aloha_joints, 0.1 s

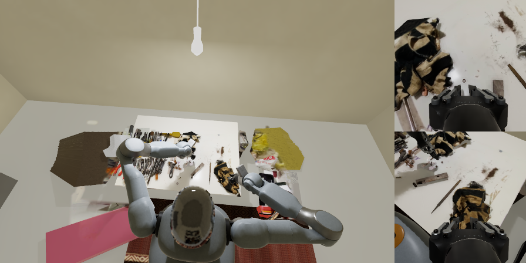R joints 43 6 -100 132 91 -41 17, 377 -210 135, 40 30 -87, 59 -81 0, 24. L joints -35 -65 100 -91 -129 28 -25, 546 55 42, 29 -18 -94, -54 -84 0, 18. Camera -120 -14 1376, 56 3 -83, 8 -100 1
[-0.610, -1.126, 1.750, -1.590, -2.246, 0.496, -0.430, 0.18, 0.757, 0.106, -1.743, 2.304, 1.586, -0.723, 0.295, 0.24]

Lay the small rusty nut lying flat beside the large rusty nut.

[-0.605, -1.136, 1.749, -1.577, -2.254, 0.497, -0.434, 0.17, 0.757, 0.106, -1.743, 2.304, 1.586, -0.723, 0.295, 0.24]
